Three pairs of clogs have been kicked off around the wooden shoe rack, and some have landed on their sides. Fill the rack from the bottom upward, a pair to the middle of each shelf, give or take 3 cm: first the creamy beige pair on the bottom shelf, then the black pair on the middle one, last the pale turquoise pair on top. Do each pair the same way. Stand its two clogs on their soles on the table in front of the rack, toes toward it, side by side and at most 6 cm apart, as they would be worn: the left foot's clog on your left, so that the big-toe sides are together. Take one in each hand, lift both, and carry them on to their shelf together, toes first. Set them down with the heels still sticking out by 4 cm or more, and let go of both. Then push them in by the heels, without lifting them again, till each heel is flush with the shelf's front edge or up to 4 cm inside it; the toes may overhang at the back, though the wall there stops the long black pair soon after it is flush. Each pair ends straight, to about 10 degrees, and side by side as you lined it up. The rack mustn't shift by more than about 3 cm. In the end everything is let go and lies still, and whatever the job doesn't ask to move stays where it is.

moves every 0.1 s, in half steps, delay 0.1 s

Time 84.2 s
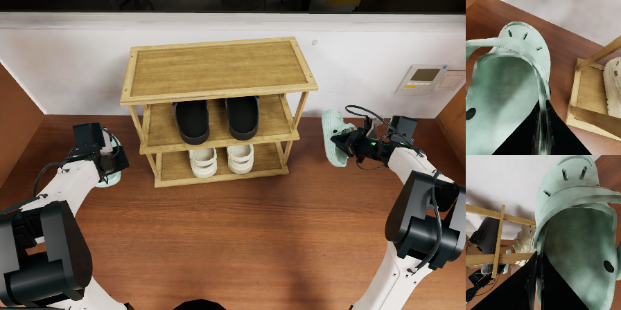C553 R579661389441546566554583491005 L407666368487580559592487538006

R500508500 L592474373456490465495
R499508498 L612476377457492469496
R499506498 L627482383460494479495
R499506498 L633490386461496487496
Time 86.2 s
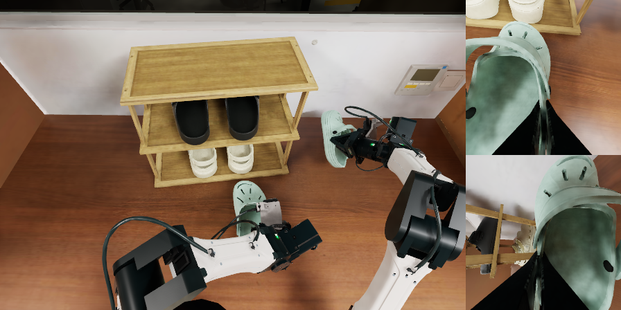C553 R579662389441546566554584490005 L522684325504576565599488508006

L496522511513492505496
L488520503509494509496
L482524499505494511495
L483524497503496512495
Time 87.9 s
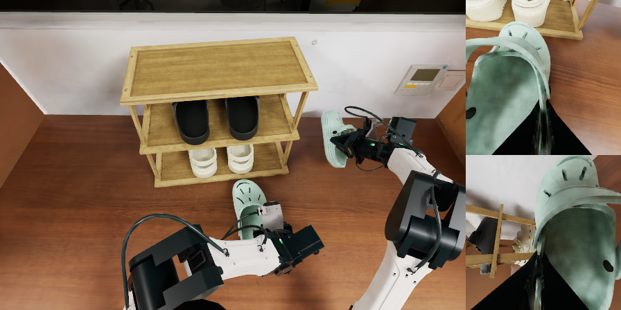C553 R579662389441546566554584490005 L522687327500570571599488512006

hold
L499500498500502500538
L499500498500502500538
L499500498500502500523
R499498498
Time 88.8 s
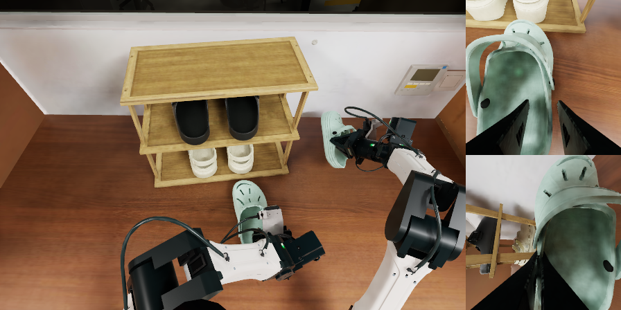C553 R579663388441547565554584489005 L521687322498571570599493510042

R432420401466522482496 L463404481502494479500
R418414396460526474496 L439412497497492479500
R413444390455526468496 L408422519488492479500
R417478384448526462496 L386432540481490478500
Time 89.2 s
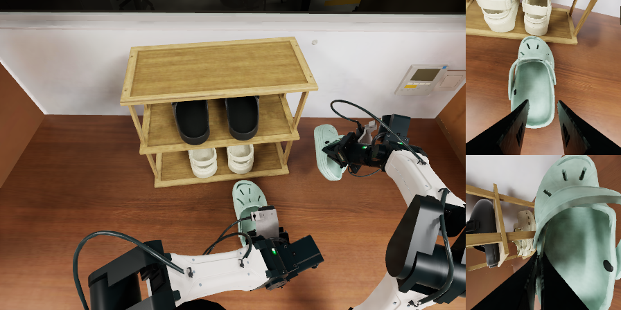C553 R565654371448564556557575467005 L515673318502571571599486511042

R419496383453518453496 L369442550479490479500
R418494386465508446496 L368450548480494480500
R412486393480490437496 L369460546483494481500
R409482394490476434496 L371464545485494481500
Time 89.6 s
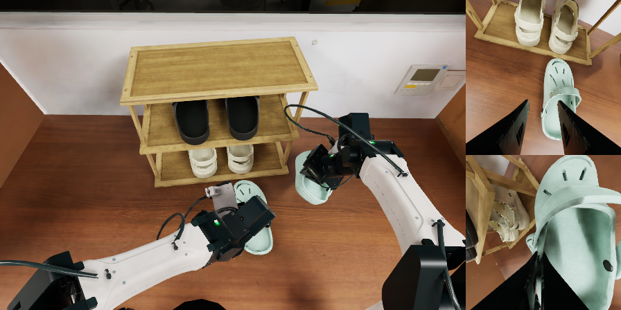C553 R545653350464587535571549450005 L492663328502575566594477523042

R402484404502460431496 L370468543489492481500
R399482412511448432496 L371466545493492479500
R393490423521440434496 L371466545499492478500
R387494434529434439496 L372464547504492479500
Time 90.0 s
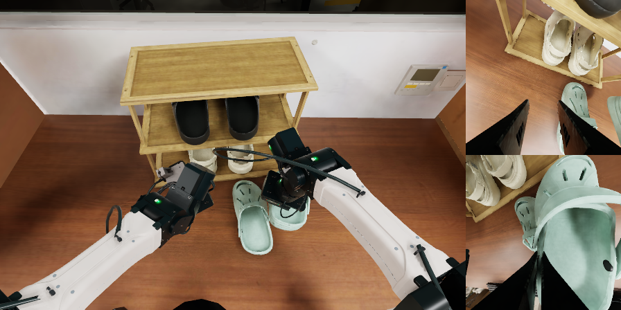C553 R521655329485597521595520475005 L467658338500578563588470537042

R380516453538440448496 L386464540509496481500
R376542464539448454496 L401462538514498483500
R381572488541470469496 L428462530516504486500
R388594500539488480496 L444466523515506489500
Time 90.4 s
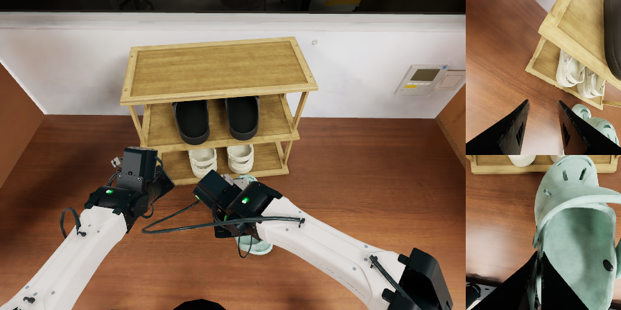C553 R494660317494595532599501514005 L444654345498575566581462545042

R405604514535508495496 L474472511511508491500
R419606519530520504496 L494476507507508492500
R442588522526526510496 L506478504507508492500
R459574521523524512496 L504478505508506494500
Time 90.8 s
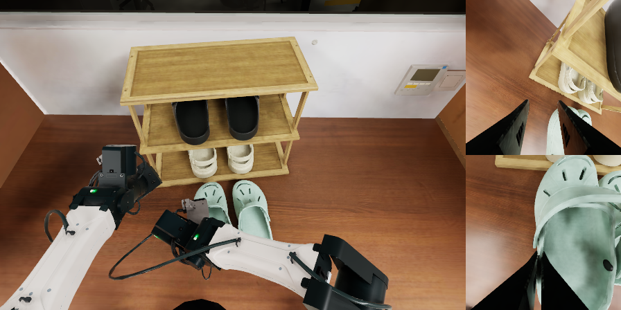C553 R472677316490588546598503518005 L439653347500574567580460544042

R480548520519520509496 L502478504508504494500
R494528520516516506496 L500478504506504495500
R506512517513512499496 L501480502506502495500
R510508513509510496496 L502484504505502498500
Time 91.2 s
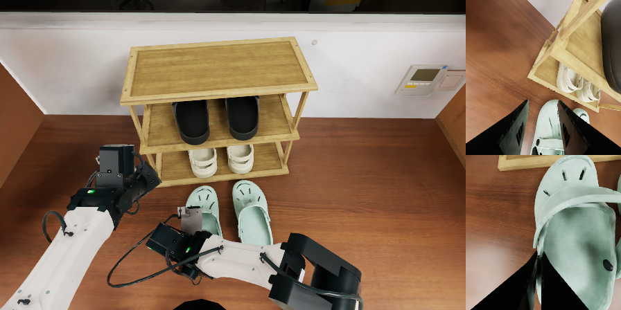C553 R466685318485584551599511511005 L439652347503573568580458542042

R514504511508508494496 L502486504
R514504511508506494496 L499492503
R513504509507506492496 L499494503
R514504511507506492496 L499494503
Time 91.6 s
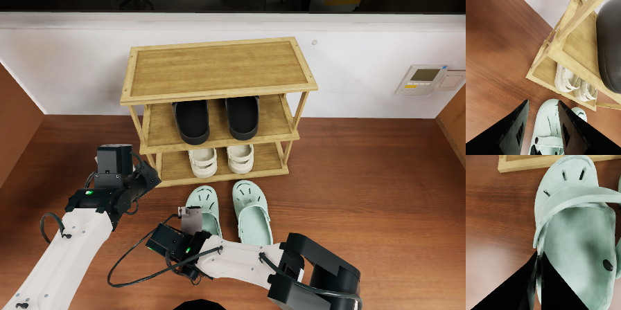C553 R466685318485584552599512510005 L439651347504572569580456541042

R512504508507506492496 L499494503
R510502507506504495496 L499494503
R506500504 L499494503
L499494503
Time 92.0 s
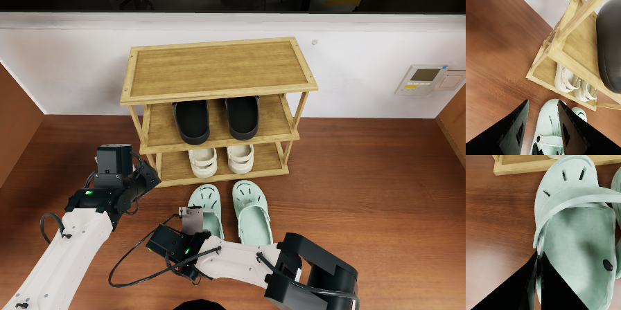C553 R467686319488583555599509508005 L439651347504572569580456541042

L499496503
hold
hold
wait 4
R499498498498500501538
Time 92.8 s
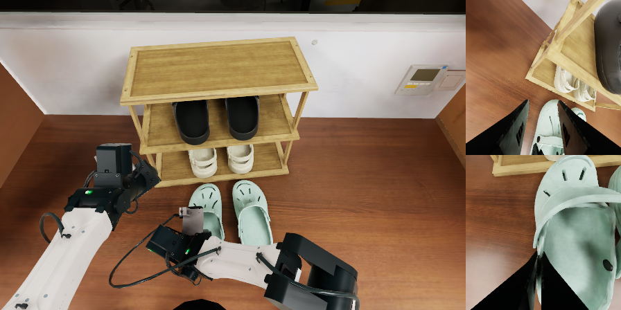C553 R467686320489582556599508508005 L439650347504572570580456541042

R499498498498500501538 L502500499
R499498498498500501523 L501502497
R497498499
R503464481500500504500
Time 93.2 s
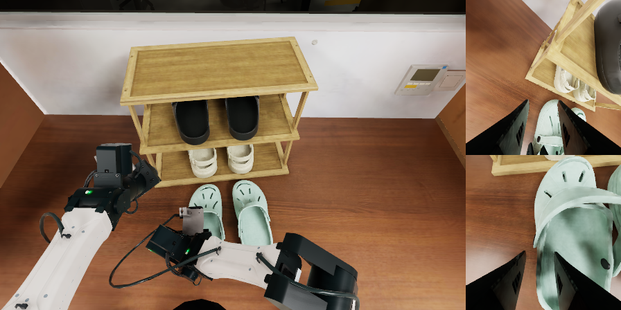C553 R468686319489582556599508508042 L439650347504572570580456541042

R507430466501500506500 L501502497
R532422455502500505500 L501502497
R556428453504500505500 L501504497
R600456468511498500500 L501504497
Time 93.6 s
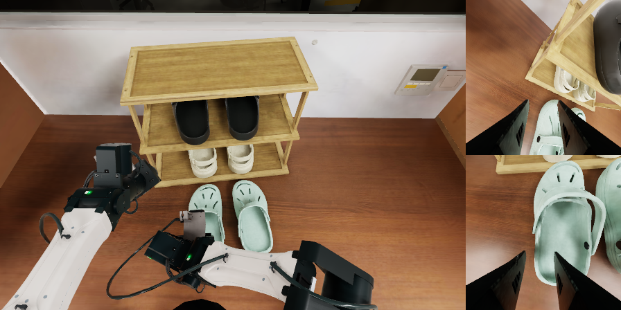C553 R471679313490583554599506510042 L439650347504571570580456541042

R625474481516494497500 L501504497
R640474503525492497500 L513524470494498505500
R645468520534490498500 L525544443488498512500
R647468535540494491500 L543572410480498524500
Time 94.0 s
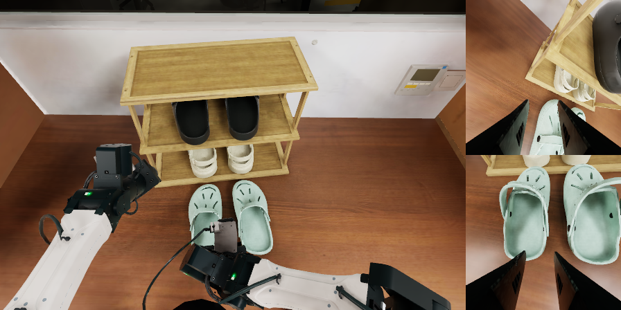C553 R492676308487579560599507512042 L440650346504571570581456540042

R645474536539496485500 L552592396476496535500
R627490535533498476500 L556596389482500548500
R613502532524500471500 L549592390492504556500
R577502534520502476500 L542576398507512560500
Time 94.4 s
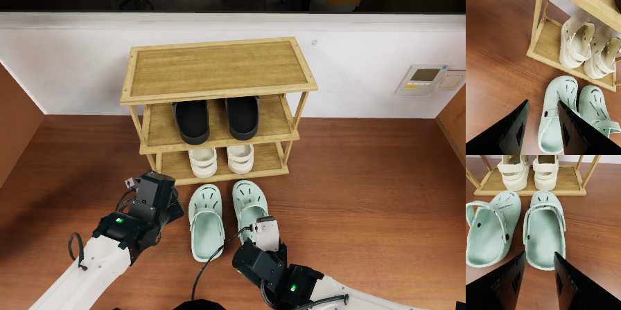C553 R514673313490566574599501512042 L455663329498578563590475535042

R545494537518500487500 L537562407518516560500
R521490528512498492500 L526542427527518551500
R515496513506498493500 L522530446534516542500
R507496506 L511520475532510527500
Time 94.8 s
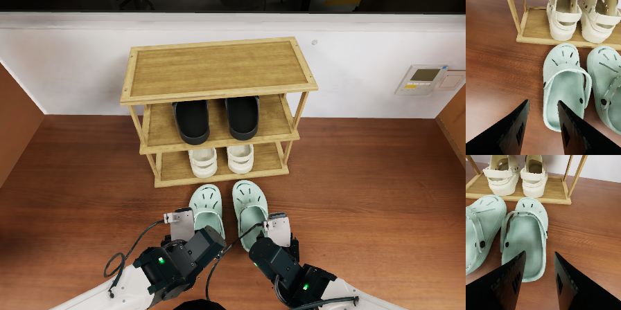C553 R521673317495561579599494510042 L467672313491571569599497515042

R504496505 L509510496529504516500
R504494505 L493504503518498511500
R504494505 L485508500508496514500
R504496505 L481512497504496514500
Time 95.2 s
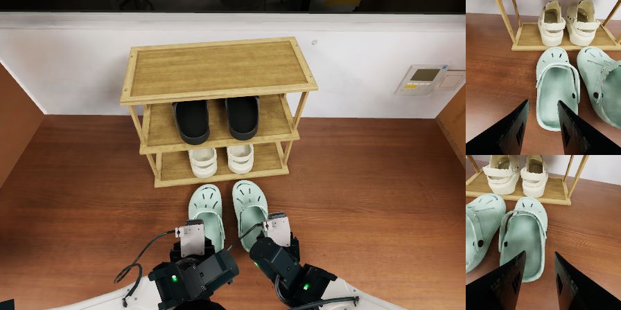C553 R522673317496561579599493511042 L472672312493562578600499510042

R502498504 L483514497503498512500
L485514496502498510500
L485514496500498511500
L489512496500498509500
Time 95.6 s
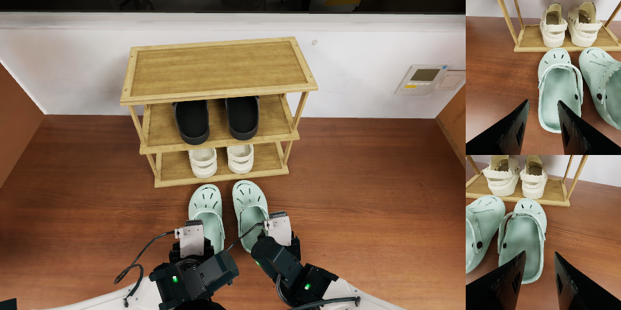C553 R522672318496560580599493511042 L471673312490560579599502511042

L492508497
L495504498
L495502498
hold
